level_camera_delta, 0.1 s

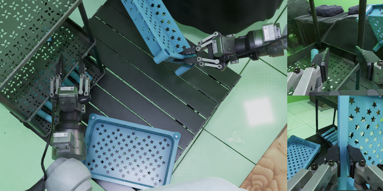R 82 1013 328, -92 38 -4, -10 -14 98, 12. L -173 992 322, -5 18 98, 100 1 5, 39. Camera 1334, 0 97 23, 100 0 0

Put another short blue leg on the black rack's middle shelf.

R500500500500500500488 L561519462509518506507
